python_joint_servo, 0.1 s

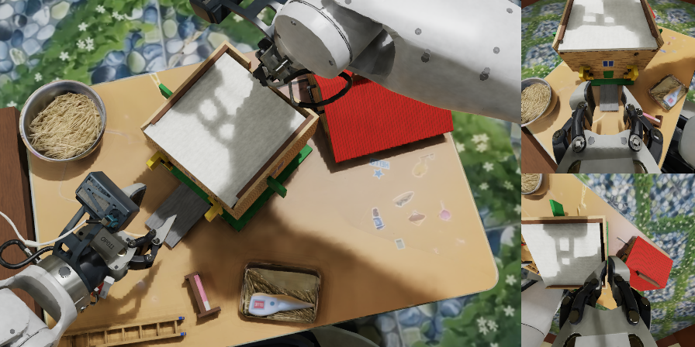R joints -2 -60 -6 -88 -1 20 67, 496 -54 192, 26 21 -94, 64 -77 0, 0. L joints 34 -26 23 -116 32 14 15, 350 117 117, 58 -70 -43, -77 -64 1, 47. Camera 164 8 949, 25 -4 -97, -14 -99 0
right.servo_j([-0.039, -1.054, -0.108, -1.533, -0.014, 0.349, 1.170])
right.gripper.move(0.000)
left.servo_j([0.589, -0.450, 0.394, -2.027, 0.551, 0.246, 0.255])
left.gripper.move(0.047)

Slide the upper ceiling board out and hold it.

right.servo_j([-0.042, -1.055, -0.110, -1.532, -0.016, 0.349, 1.167])
left.servo_j([0.588, -0.449, 0.393, -2.025, 0.546, 0.245, 0.256])
